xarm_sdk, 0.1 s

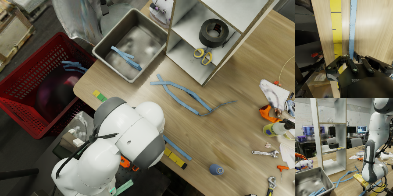R 369 -35 27, 1 0 -100, 100 0 1, 19. Camera 224 -94 1320, 19 15 -97, 64 -77 1
arm.set_servo_cartesian([369.4, -34.8, 26.8, 179.6, 0.0, 89.7])
arm.set_gripper_position(206)

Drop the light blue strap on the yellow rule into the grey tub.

arm.set_servo_cartesian([371.8, -26.9, 132.6, 180.0, 0.0, 89.8])
arm.set_gripper_position(0)
